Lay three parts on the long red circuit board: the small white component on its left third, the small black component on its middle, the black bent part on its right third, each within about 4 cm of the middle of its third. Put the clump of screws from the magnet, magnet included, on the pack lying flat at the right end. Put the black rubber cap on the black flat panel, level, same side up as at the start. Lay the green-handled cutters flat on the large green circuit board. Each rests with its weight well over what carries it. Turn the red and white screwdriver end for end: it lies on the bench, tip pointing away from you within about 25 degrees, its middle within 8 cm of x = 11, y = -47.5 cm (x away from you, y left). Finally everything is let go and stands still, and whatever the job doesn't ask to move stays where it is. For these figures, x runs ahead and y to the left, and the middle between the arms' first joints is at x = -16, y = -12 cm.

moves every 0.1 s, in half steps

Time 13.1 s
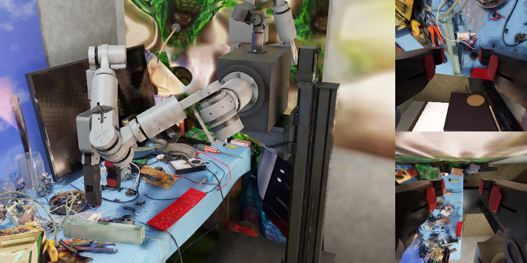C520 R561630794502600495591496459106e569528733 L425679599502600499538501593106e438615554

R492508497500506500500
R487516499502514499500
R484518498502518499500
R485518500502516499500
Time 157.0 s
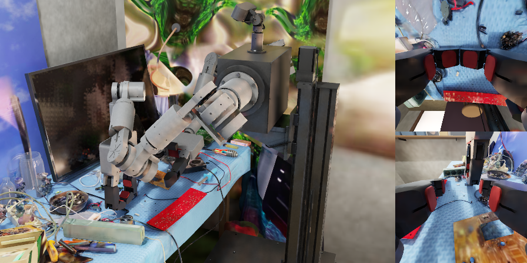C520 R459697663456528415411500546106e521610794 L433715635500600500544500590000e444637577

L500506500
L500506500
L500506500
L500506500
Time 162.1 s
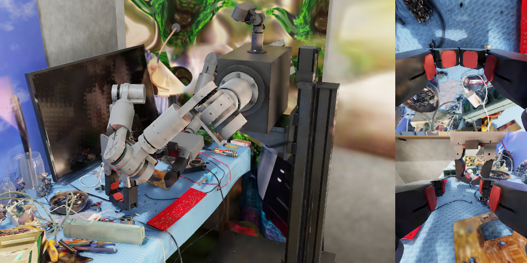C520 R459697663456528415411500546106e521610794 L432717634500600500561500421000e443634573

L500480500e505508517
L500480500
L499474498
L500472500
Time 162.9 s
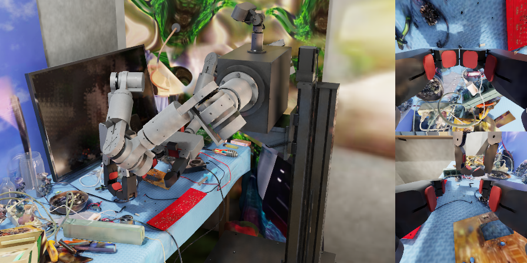C520 R459697663456528415411500546106e521610794 L432706634500600500561500421000e442631577

L494472496
L493472494
L494476496
L493486494e489476489
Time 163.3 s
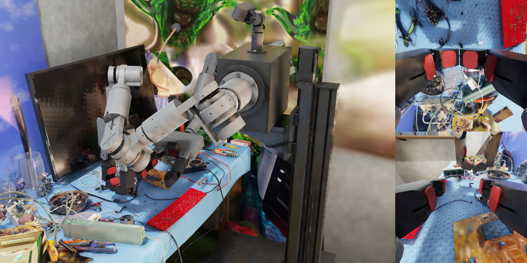C520 R459697663456528415411500546106e521610794 L431701633500600500561500421000e440627577

L490492491e489476485
L491492493
L491494493
L491494493
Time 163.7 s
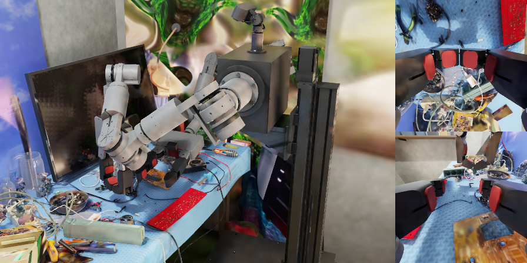C520 R459697663456528415411500546106e521610794 L429699631500600500561500421000e439624575

L491494493
L493496494
L494496496
L494496496
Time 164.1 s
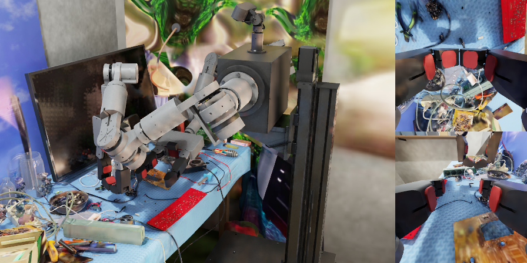C520 R459697663456528415411500546106e521610794 L427698630500600500561500421000e439623574

L494496496
L496498495
L497498497
L497498497e495488493
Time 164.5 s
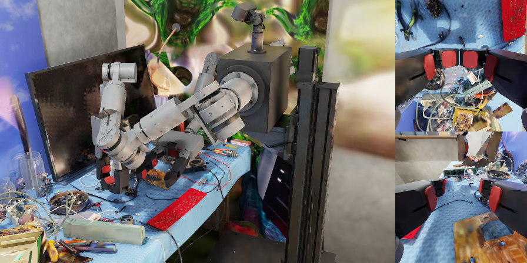C520 R459697663456528415411500546106e521610794 L426698630500600500561500421000e438623573

L497498497e495488493
L495498498
L495496498
L497496497
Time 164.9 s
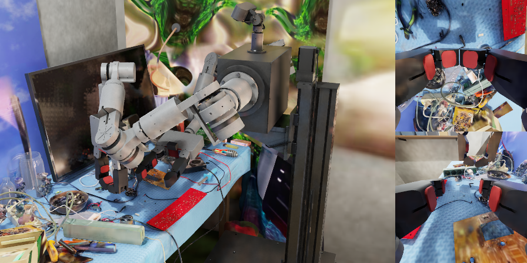C520 R459697663456528415411500546106e521610794 L425697629500600500561500421000e438621572

L497498497
L497498497
L497498497
L497498497
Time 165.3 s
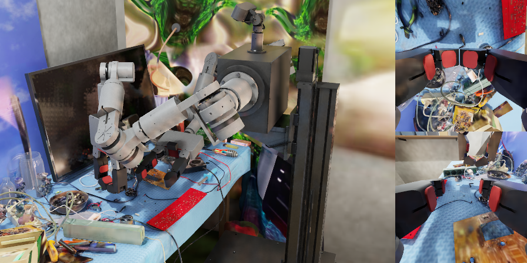C520 R459697663456528415411500546106e521610794 L425697629500600500561500421000e438621572

L497498497
hold
hold
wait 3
L496490495500494500500
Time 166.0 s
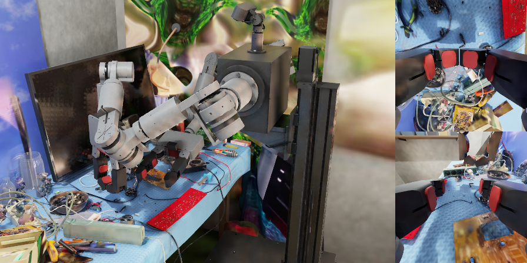C520 R459697663456528415411500546106e521610794 L424696628500600500562500421000e438620572

L493478492500488500500
L490474491500486500500
L489476489500486500500
L491476489500486500500
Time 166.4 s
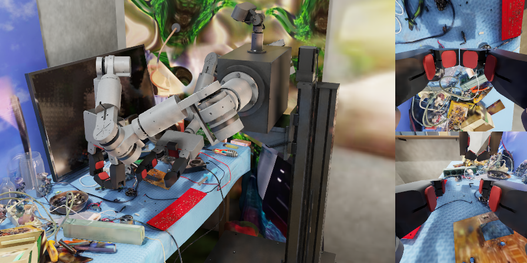C520 R459697663456528415411500546106e521610793 L422691626500600500569500428000e437618571

R491500493 L495480489500488500500
R482500483500502500500 L498484490500490500500
R479500480 L499486487500490500500
R479500480500502500500 L499486487500490500500
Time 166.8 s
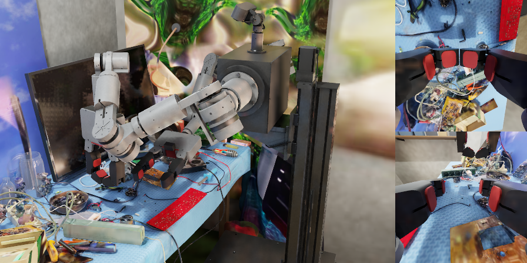C520 R455696660455527415412500547106e520610791 L422688624500600500575500434000e436616570

R479500480 L499488487500490500500
R479500480500504500500 L497488488500490500500
R479500480 L499486487500490500500
R486500486 L500490494500494500500e496484491
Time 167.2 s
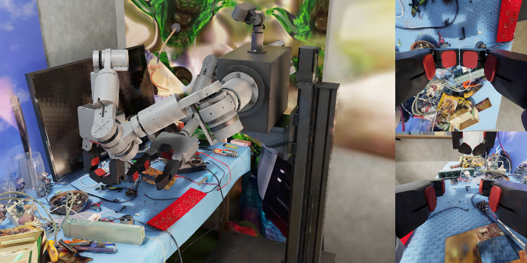C520 R451696657453528416413500549106e519612788 L422685622500600500579500439000e436615569

R488500486 L503492490500494500500e497484486
R482504483500502500500 L505492485500492500500
R479504480 L504492483500490500500
R479504480500502500500 L505492485500490500500
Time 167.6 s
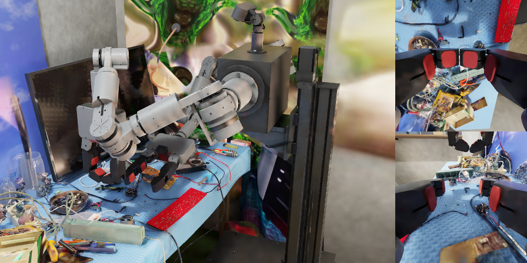C520 R448697654452528417413500549106e518613785 L422684619500600500582500443000e436613566

R479504480 L507490484500490500500
R481504480500502500500 L505490485500490500500
R482502482 L505492485499492498500e499484481
R488502487 L504494488500494500500e499482481
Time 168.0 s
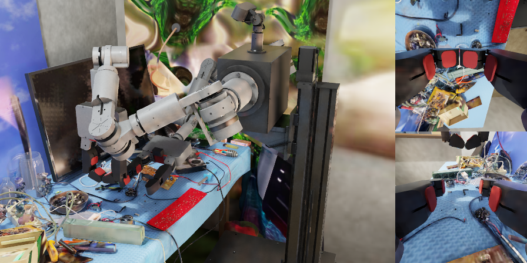C520 R443697650451527417414499551106e516614780 L423682616501600500586500449000e436612563

R488504487500502500500 L504496490500494500500
R487504488 L506496489500494500500
R487506488 L504496488500494500500
R489504489500502500500 L504496488500494500500
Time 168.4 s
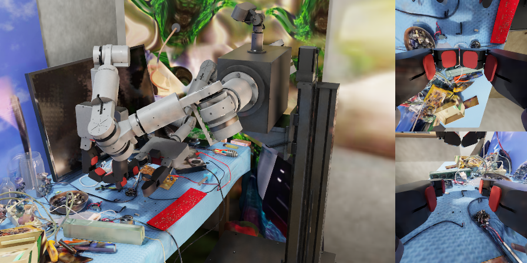C520 R440698648450527418414499552106e516615778 L424681614500600501588500452000e436611561

R492504490 L504496490500494500500
R490504491 L505498491
R492502490 L503498492500496500500e500486485
R493502492 L503498492e500484485
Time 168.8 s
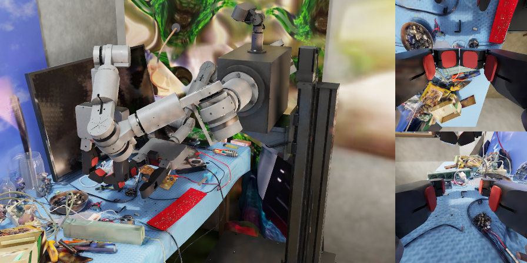C520 R438699645450527418415499552106e515617775 L425680611501600500590500456000e436610558

R495502493500502500500 L502498495500496500500
R496502495 L502498495
R494504496 L502498495500496500500
R495502493 L502498495
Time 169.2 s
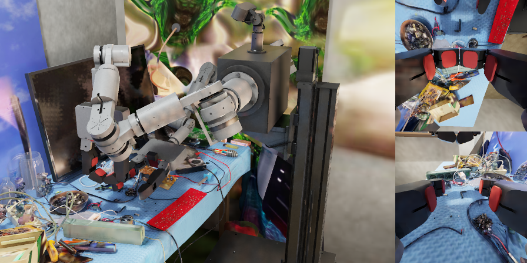C520 R437699644449527419415499553106e515617774 L426680611501600500591500458000e436609557

R496502495 L503498497
R497502497 L501498497
R497502497 L501500497500498500500
R497502497 L501500497
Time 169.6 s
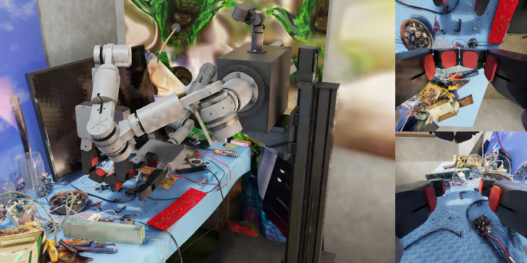C520 R436700644449527419415499553106e515618773 L426680610500600501591500459000e436609556

R497500497 L502498495500498500500
R497502497 L502498495
R498502494 L501500497500498500500
R496502495500502500500 L501500497
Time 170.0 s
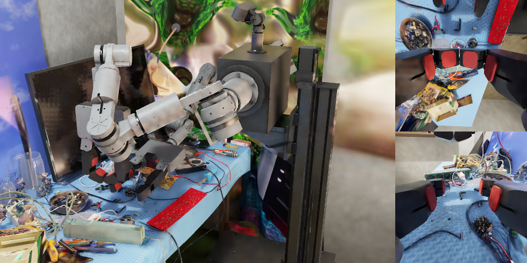C520 R435700643449527419415499553106e515618772 L426679610500600501592500460000e436608555

R497500497 L501498497500498500500e500488494
R497502499 L501498497e500488494
R497502497 L501498497500498500500
R498502494 L503500497
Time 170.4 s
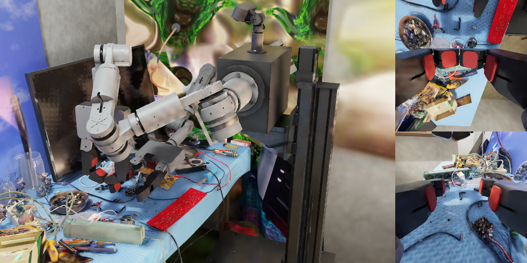C520 R434700642448528419416499554106e515619771 L426679609500600500592500461000e437607554

hold
hold
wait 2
R498508494500502500460
R494514490500504500460
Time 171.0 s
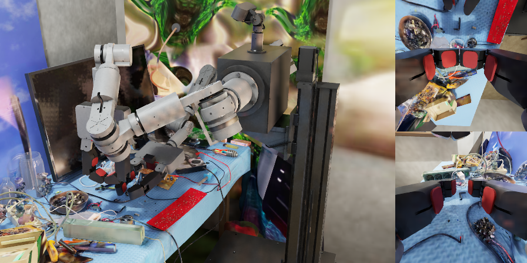C520 R434702641447527419416499554058e515620770 L426679609500600500592500461000e437607554

R495516487500502500509
R493514488500502500492
R495512489
R499508492500502500518
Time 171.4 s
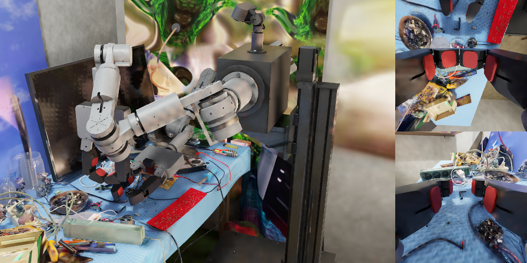C520 R433704639446528420417499556062e515623767 L426679609500600500592500461000e437607554

R498508494
R497512497500502500507
R498512494500500500522
R498510494
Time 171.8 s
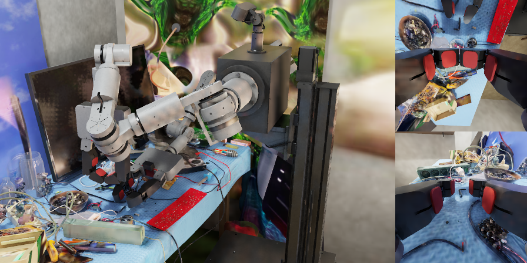C520 R432707639445528421418499557051e516625766 L426679609500600500592500461000e437607554

R498510496500500500508
R499506498500502500516e505514502
R499506498
R499508498500500500513
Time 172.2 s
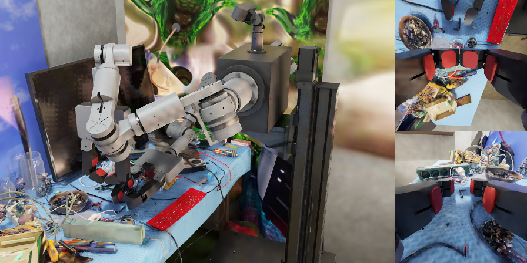C520 R432708638445527421418500557061e517627765 L426679609500600500592500461000e437607554

R501508497500500500510
R500506500
R500506500500500500518
R499504498
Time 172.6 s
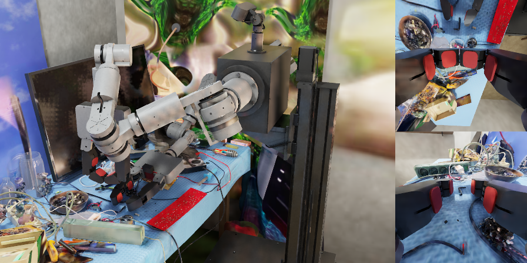C520 R432710638445528421418499557049e517628764 L426679609500600500592500461000e437607554

R499504498
R500504500500500500517
R502504499
R502504499500500500505
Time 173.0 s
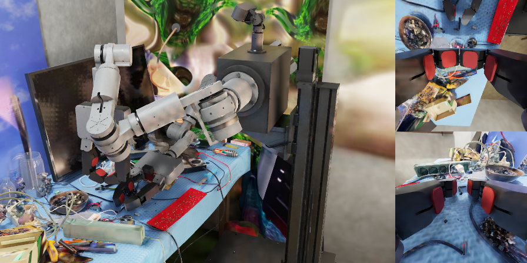C520 R432711638445528421418500557053e517629764 L426679609500600500592500461000e437607554

R500504500500500500521
R498504501
R500506500500500500510
R502506499500498500511e506512504
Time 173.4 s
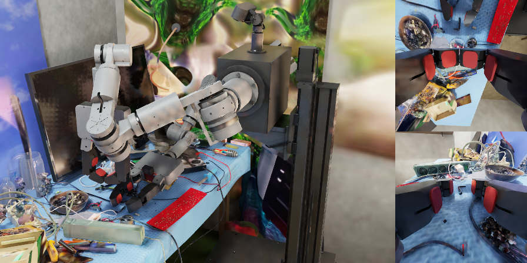C520 R432711637445527421418500557051e517629763 L426679609500600500592500461000e437607554

R500504500e506512504
R502506499500500500517
hold
hold
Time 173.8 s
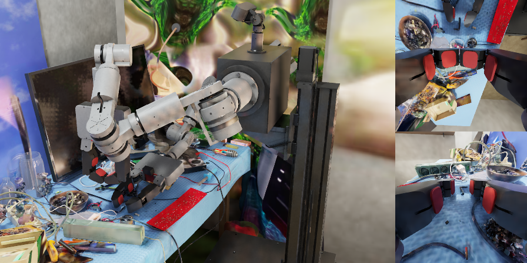C520 R432711637445527421418500557054e518631763 L426679609500600500592500461000e437607554

R500500500500500500512
hold
R500502500500500500516
hold
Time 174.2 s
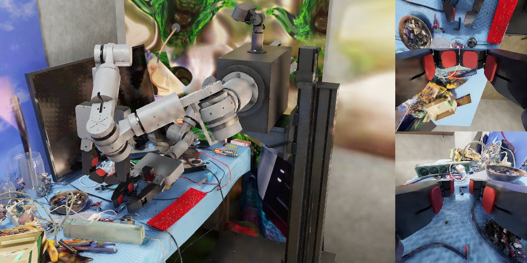C520 R432711637445527421418500557055e518631763 L426679609500600500592500461000e437607554

R500500500500500500505
R500500500500500500511
hold
R500500500500500500515
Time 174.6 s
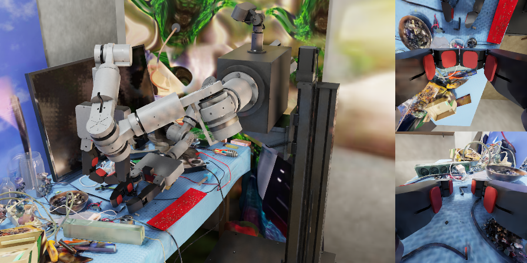C520 R432711637445527421418500557061e518631763 L426679609500600500592500461000e437607554

R500500500
R499500503500500500507
R499500503500500500516
hold
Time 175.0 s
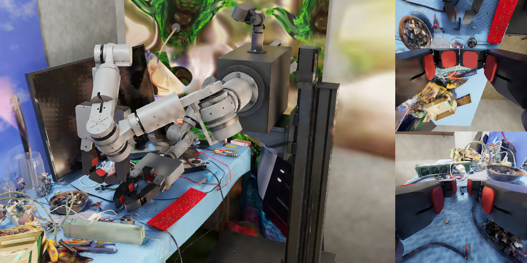C520 R432711637445527421418500557041e518631763 L426679609500600500592500461000e437607554

R500502500502500499516
hold
R500502500500500500505
R500500500500500500505
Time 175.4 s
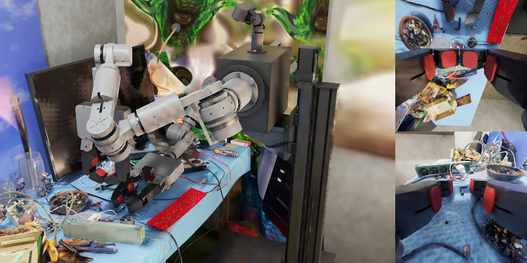C520 R432711637445527421418500557060e518631763 L426679609500600500592500461000e437607554

hold
R500500500500500500516
hold
R500500500500500500515
